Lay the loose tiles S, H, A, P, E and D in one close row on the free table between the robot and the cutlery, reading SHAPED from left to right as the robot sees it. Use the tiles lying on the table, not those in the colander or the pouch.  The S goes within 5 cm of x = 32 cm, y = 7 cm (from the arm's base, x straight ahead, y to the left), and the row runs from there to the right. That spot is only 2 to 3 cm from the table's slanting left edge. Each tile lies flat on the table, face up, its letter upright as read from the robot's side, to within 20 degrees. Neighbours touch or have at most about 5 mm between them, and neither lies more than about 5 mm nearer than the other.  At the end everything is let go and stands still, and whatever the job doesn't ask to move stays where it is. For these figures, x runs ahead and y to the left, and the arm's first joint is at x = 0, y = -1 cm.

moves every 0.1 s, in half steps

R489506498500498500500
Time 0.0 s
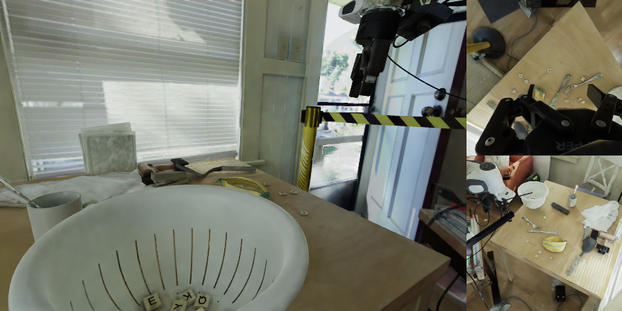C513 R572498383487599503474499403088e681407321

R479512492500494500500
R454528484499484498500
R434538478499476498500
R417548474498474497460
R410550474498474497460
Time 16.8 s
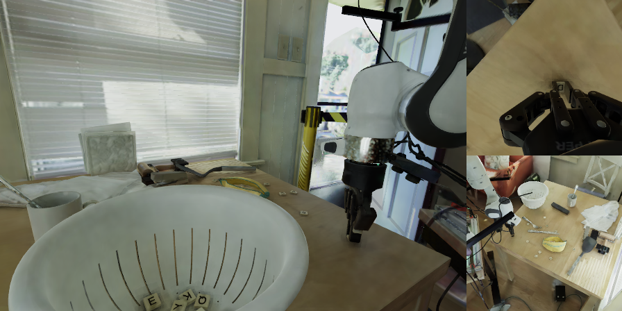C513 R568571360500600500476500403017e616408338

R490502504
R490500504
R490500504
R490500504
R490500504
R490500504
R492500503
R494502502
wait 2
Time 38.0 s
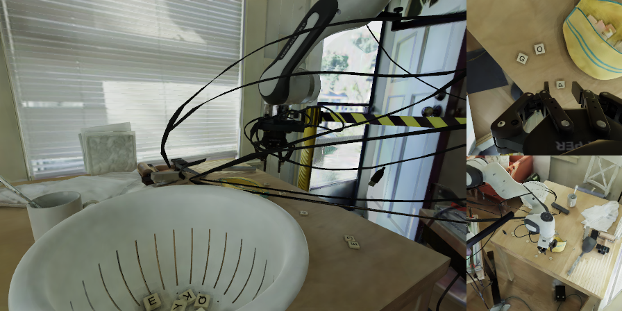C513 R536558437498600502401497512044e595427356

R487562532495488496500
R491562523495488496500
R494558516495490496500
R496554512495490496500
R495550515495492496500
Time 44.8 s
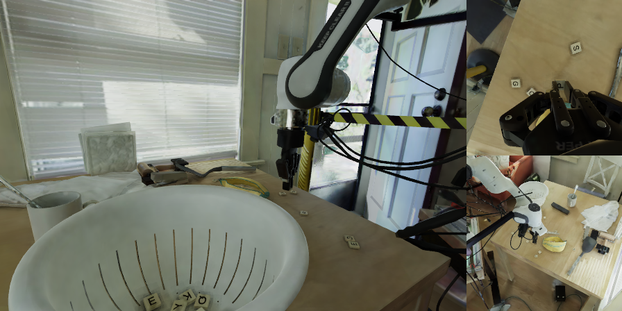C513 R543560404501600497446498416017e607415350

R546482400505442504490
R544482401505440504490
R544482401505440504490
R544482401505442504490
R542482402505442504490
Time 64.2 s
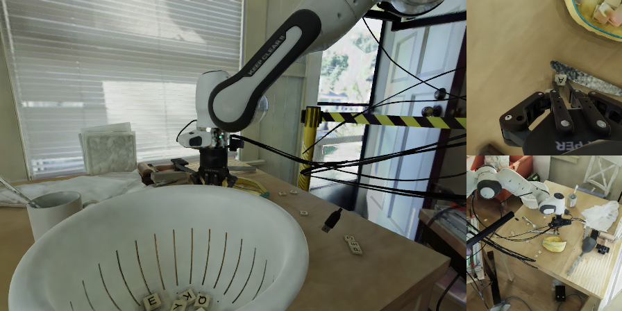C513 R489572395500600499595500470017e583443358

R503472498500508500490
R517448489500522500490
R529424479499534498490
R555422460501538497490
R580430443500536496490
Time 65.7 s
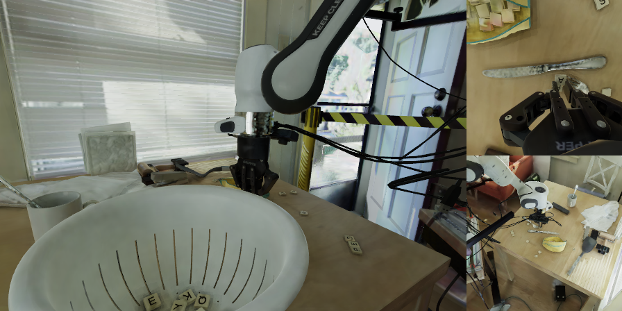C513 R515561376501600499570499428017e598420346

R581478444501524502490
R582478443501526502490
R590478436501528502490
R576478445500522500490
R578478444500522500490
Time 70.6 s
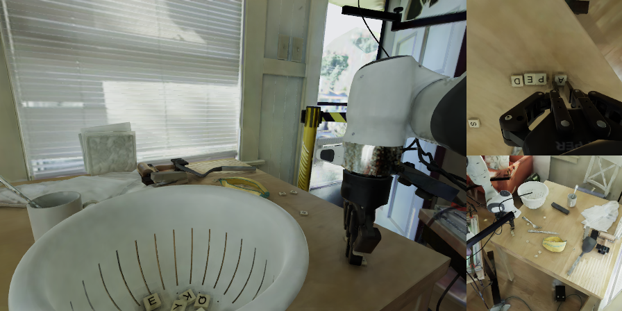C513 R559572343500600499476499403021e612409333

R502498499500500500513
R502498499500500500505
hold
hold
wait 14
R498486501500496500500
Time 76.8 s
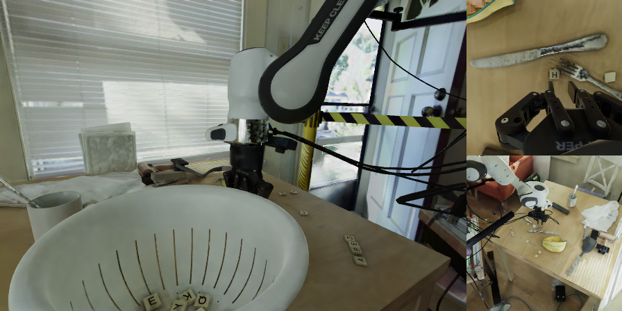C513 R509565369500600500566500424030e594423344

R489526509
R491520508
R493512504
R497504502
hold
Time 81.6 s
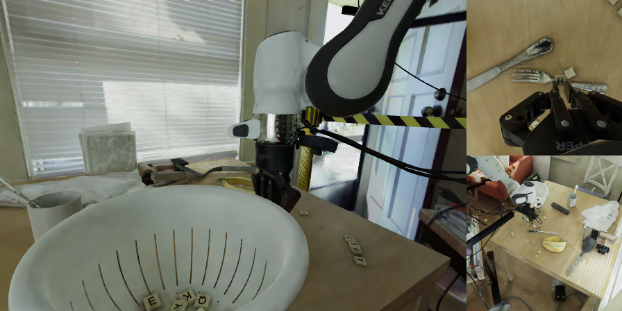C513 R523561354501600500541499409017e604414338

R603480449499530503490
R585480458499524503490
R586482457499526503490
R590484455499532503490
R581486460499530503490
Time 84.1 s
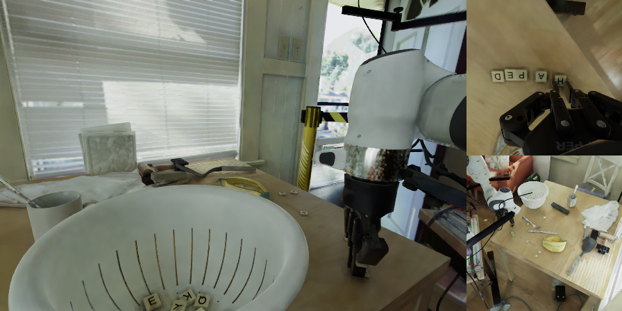C513 R556571335500600500479500402017e612409330

R512500500498508501490
R511500498499508503490
R511500498499506503490
R511498498
R512498497
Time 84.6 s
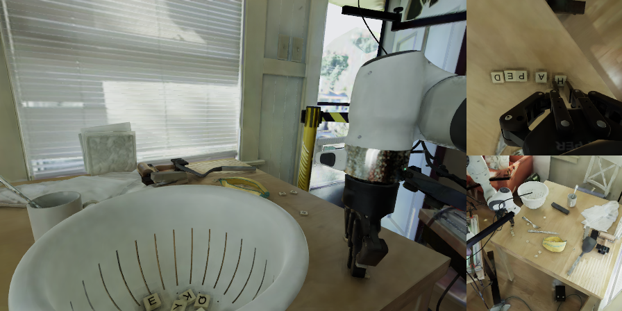C513 R556571335500600500478500402017e611409330

R511498498
R511498498
R511498498
R511498498
R511498498
R511498498
R511496498
R510498496
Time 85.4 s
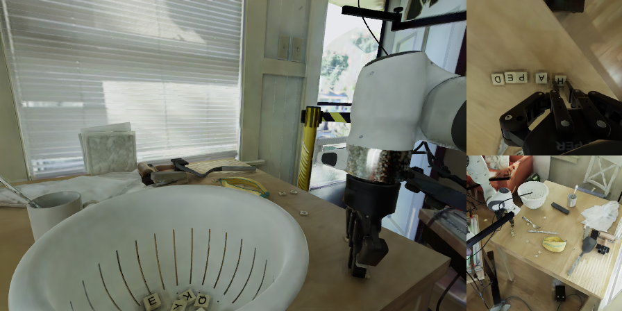C513 R556572335499600500476499403017e611409330

R510498496
R510498496
R510496496
R510494496
R510494496
R510494496
R508494497
R508494497
R506494498
R504494500
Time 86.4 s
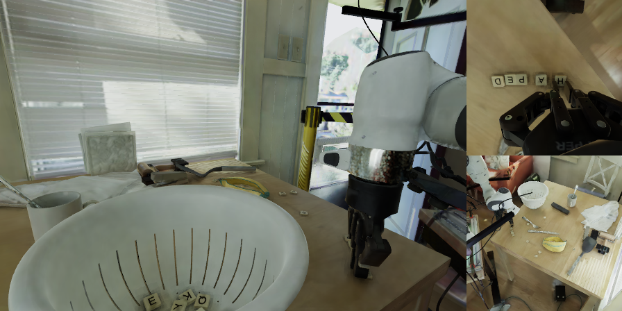C513 R557572335499600500476499403017e612409330

R503494501
R502494499
R500494500
R498494501
R497494502
R497496502
R497496502
R499498503
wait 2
R499498503
R498498504
R498498501
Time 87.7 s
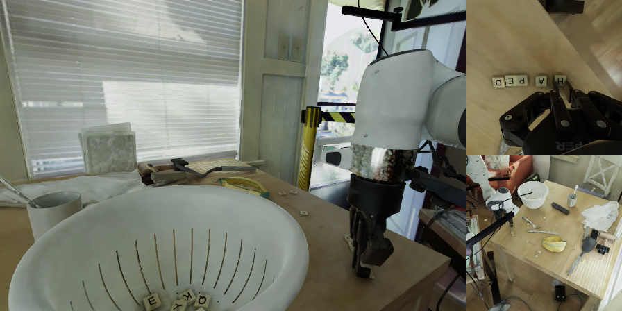C513 R558571335499600500476499403017e612409330

R498498501
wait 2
R498498501501500497514
R498498501501500497513
R497498499500500500513
R496498500500500500505
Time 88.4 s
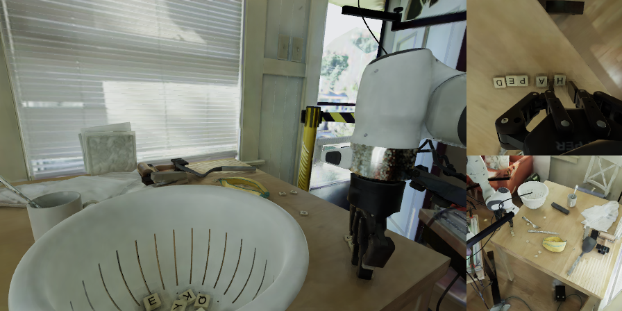C513 R558571335500600500476499403030e613408330

R496500500
hold
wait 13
R500490500
R500478500
R499454513
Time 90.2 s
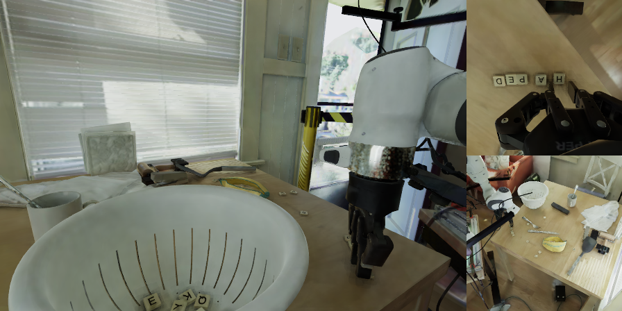C513 R558570335500600499476499403030e614408330

R497432528
R494430554501500502514
R494436573501500502514
R495450579501500502511
R495468589
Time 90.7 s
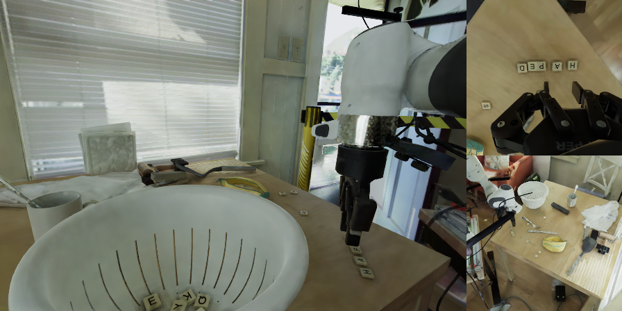C513 R556560344500600500474500403044e624404333

R492482592
R490492596
R492496569
R490502570
R488506574
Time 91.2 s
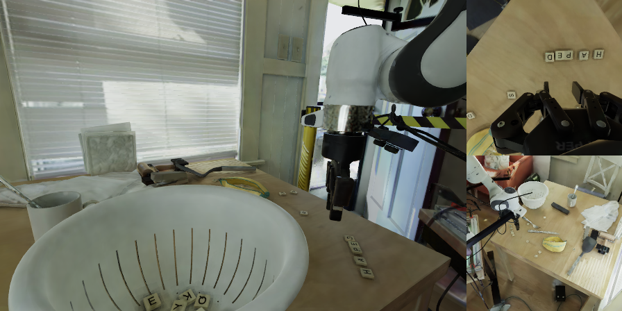C513 R555557360499600500474500403044e625404337

R485510578
R485514588
R484518591
R484524586
R484530579
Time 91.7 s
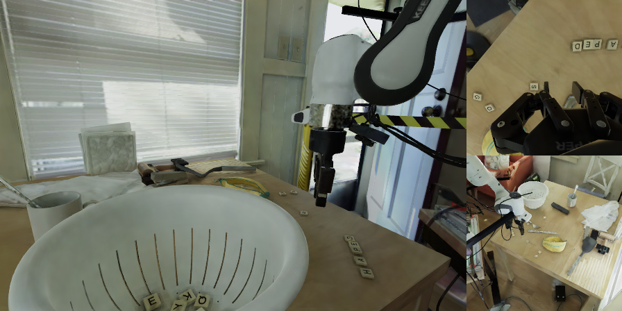C513 R553557376499600500474500403044e622406340

R485536566
R486540556
R487544544
R488546534
R489546524
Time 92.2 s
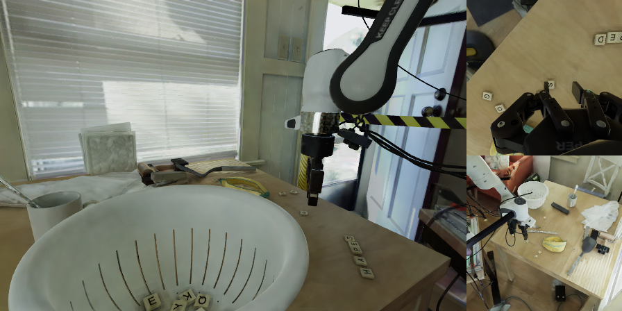C513 R553561384500600500474500403044e615409343

R487544517501498502500
R486540511
R486538509
R489536509
R489534512
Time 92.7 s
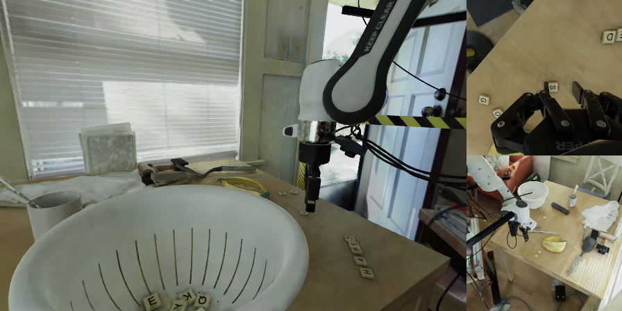C513 R552566385501600499474500403044e611411345

R490532514
R489530516
R491528515
R490526514
R490522514
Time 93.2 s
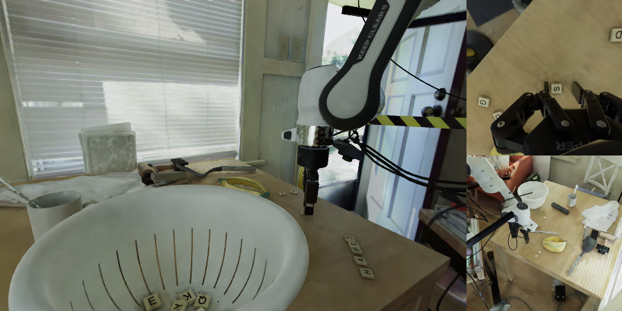C513 R552569387501600499474500404044e608413346

R490522511
R490520511
R491520508
R491518508
R492516505
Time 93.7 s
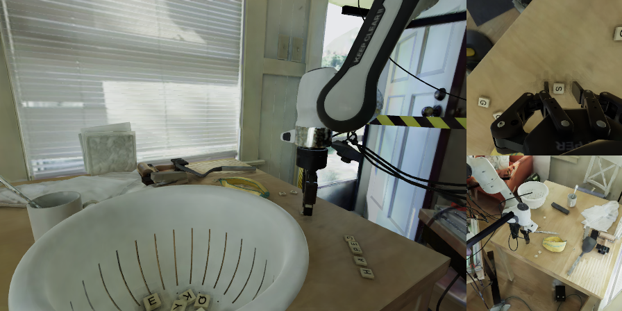C513 R552570388501600499474500403044e607414347

R492514505
R492514505
R492514505
R493514504
R493514504
R495514503
R495512503
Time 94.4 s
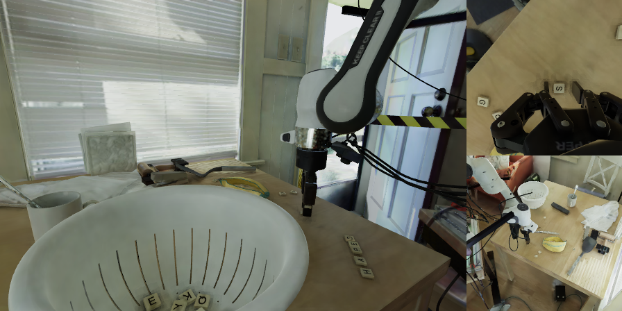C513 R551570388501600500474500403044e607414347

R495510503
R496510505
R496508505
R498508504
R497506502
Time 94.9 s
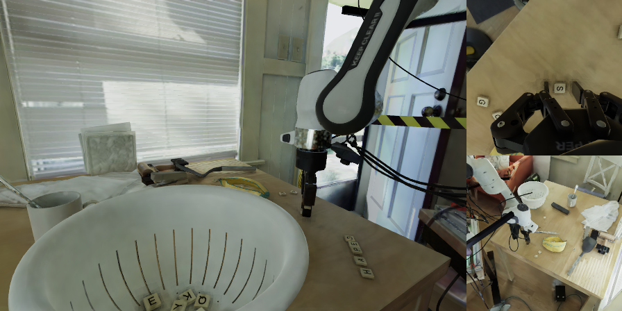C513 R551571389500600500475500403044e606415347

R497506502
R497506502
R497506502
R497506502
R497506502
R498506501
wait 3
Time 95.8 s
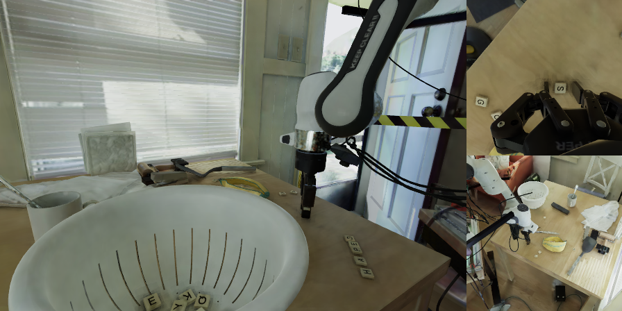C513 R551572389500600500475500403044e605415348

hold
hold
R500498500500500500460
R500498500500500500460
R500498500500500500460
R500498500500500500470
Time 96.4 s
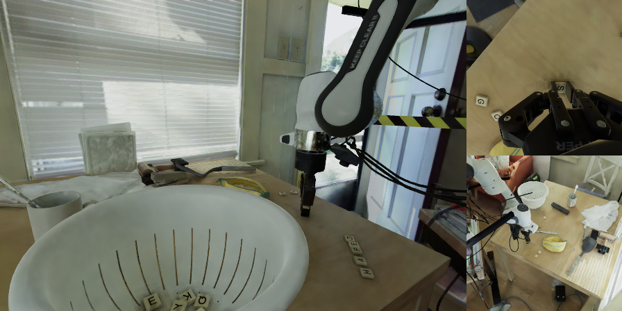C513 R551572389500600500475500403019e605415348

R502498499500500500479
R502498499500500500483
R502486499500506500483
R502474499500510500483
R503450486500526500490
R506426472497542499490
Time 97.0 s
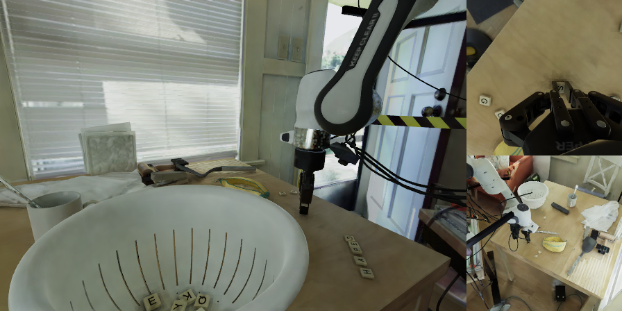C513 R550570389499600501469500405017e607414347

R512422440497546499490
R519426414497546499490
R528440402498540497490
R536458392498538497490
R539470393498538497490
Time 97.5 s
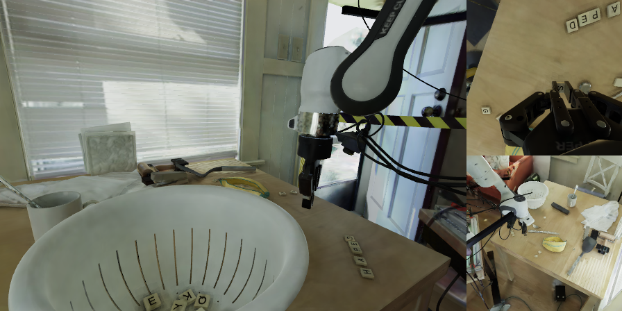C513 R548561376498600500445499416017e614409340

R540478392498538497490
R535482421501528497490
R532482423502530499490
R530484420502532499490
R529486408500536500490
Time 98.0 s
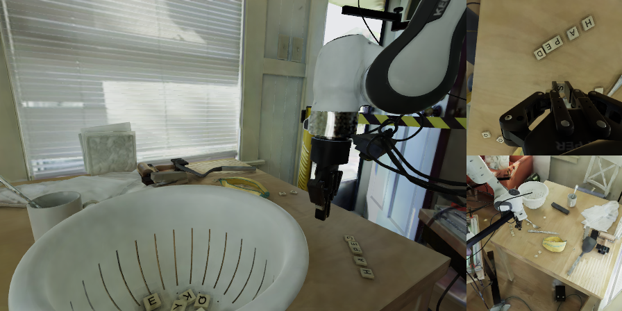C513 R551560361500600499430500429017e619406336

R527488426500526500490
R526488422501528502490
R526488417501534502490
R525488413501536502490
R527490405501542502490
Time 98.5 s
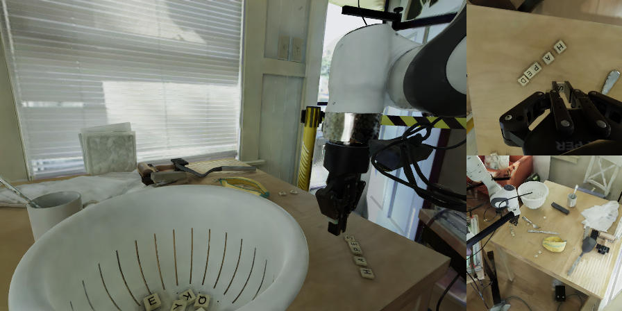C513 R553560346500600499417500444017e622405332

R528492402501548502490
R527498407500552500490
R526502415500554500490
R524508430500556500490
R523514443502558499490
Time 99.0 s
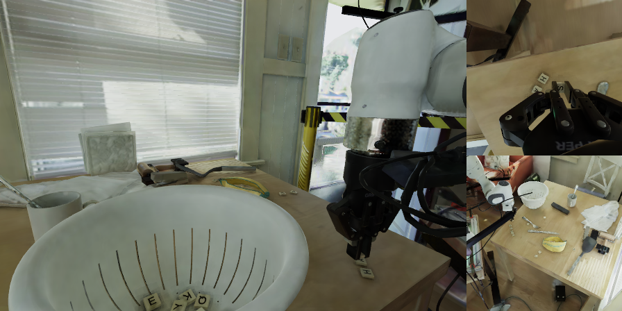C513 R554561331499600499404499473017e622405329

R522522456502558499490
R518530465502558499490
R517534475502558499490
R517534482502560499490
R514532489502552499490
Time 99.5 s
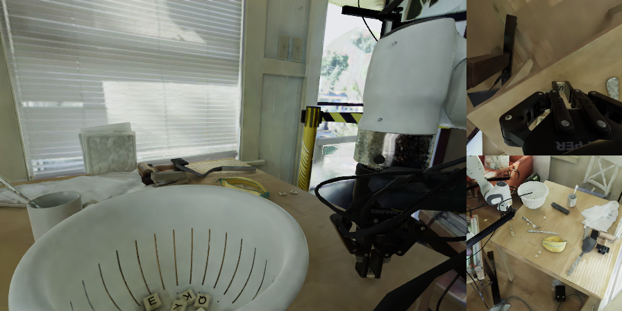C513 R555565326499600500400499504017e619406326

R514528491500546500490
R512524497500532500490
R513520499499520498490
R513518499501510497490
R513516501501506497490
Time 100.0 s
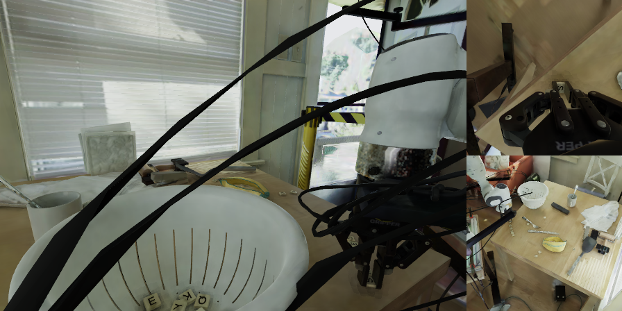C513 R557569326499600500402499522017e614408324

R509514504
R509512504
R509510504
R510508505
R510506505
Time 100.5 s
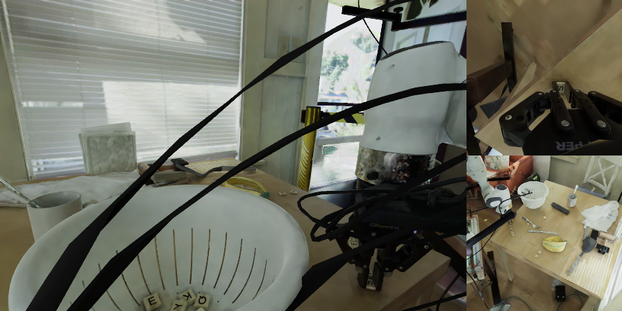C513 R557571327500600500403500524017e613409324

R510504505
R510504505
R510502505
R512502504
R512502504
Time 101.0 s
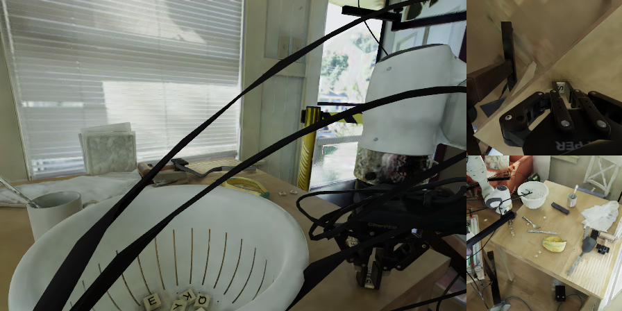C513 R557571328500600500403500524017e612409325

R512502504
R514500503
R514500503
R514500503
R514500503
R514500503
R514500500
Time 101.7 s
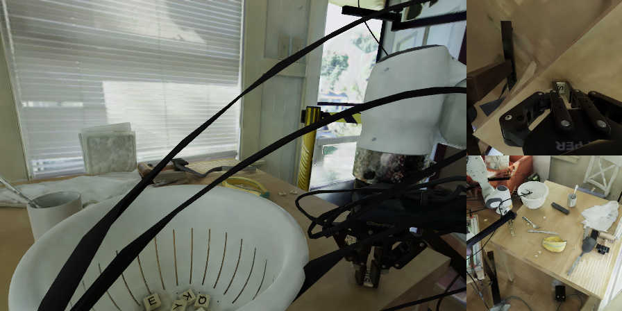C513 R558571329500600500403500524017e612409325

R514500500
R512500500
R511500498
R509498499
R509498499
R509498499
R509498499
R509498499
R509498499
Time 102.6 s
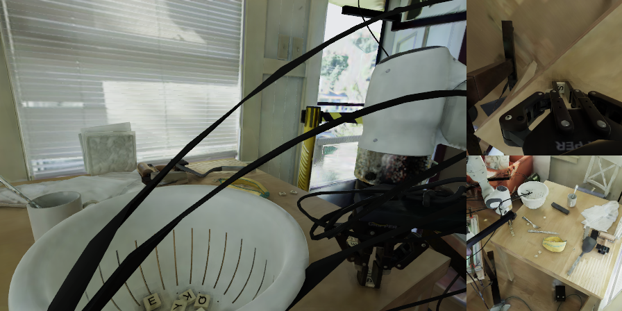C513 R559572329500600500403500524017e612409325

R506498498
R504498500
R502496499
R502496499
R502496499
R502496499
R502496499
R502496499
R502496499
R502496499
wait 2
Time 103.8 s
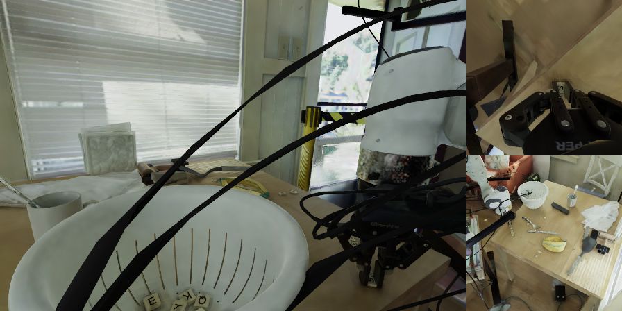C513 R559572329500600500403500524017e612409325

hold
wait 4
R501502502
R502502503
R502502506
R503500508
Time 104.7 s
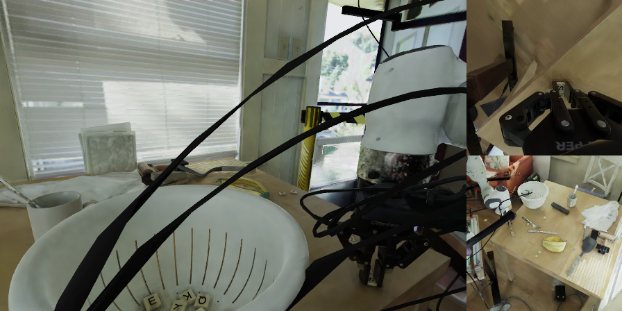C513 R559571329500600500403500524017e613409325

R503500512
R504500514
R503500517
R503500517
R503500517
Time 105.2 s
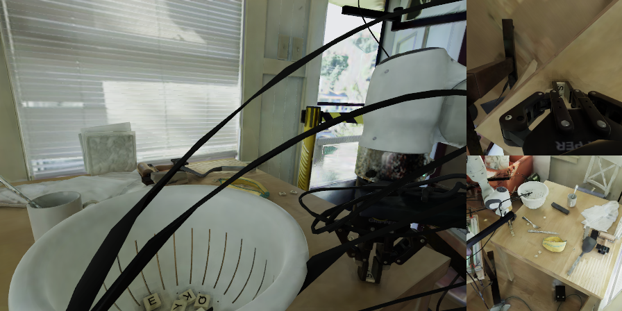C513 R560571331500600500403500524017e613409326

R503500517
R503498517
R503498517
R502498515
R502498515
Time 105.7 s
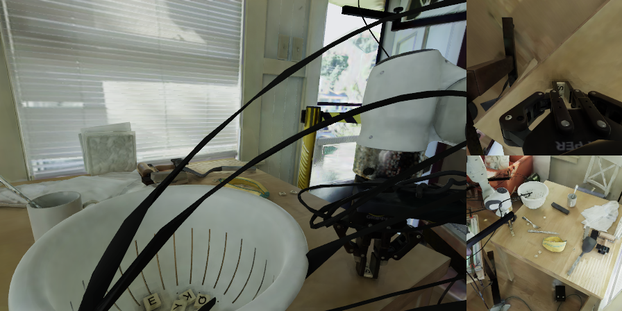C513 R561571334500600500403500524017e613408327

R502500515
R502500515
R501500513
R502500511
R501500509
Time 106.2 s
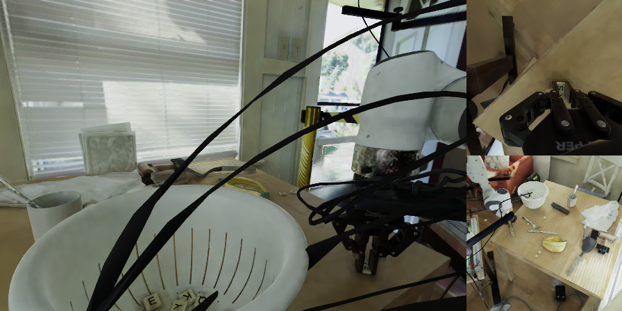C513 R561571336501600500403500524017e613408328

R500498507
R499498506
R499498506
R500500504
R500500504
R500500504
R498500504
R498500504
R498500504
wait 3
R498500501501500502527
R497500499501500502527
